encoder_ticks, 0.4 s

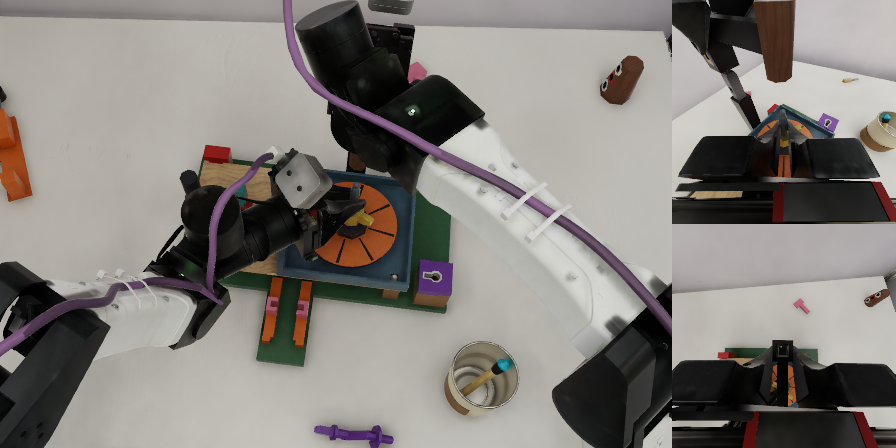R joints 40 116 116 -39 40 27, 473 -44 243, 86 -11 -50, -12 -99 1, 28. L joints -33 108 48 60 26 1, 378 -33 143, 50 -86 0, -86 -50 0, 11. Camera -12 22 863, 44 -4 -90, -1 -100 4
2498,3372,3369,1603,2498,2352,28,1668,3278,2589,2735,2349,2057,11

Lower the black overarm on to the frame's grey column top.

2497,3366,3346,1623,2496,2351,0,1668,3278,2589,2735,2349,2057,0
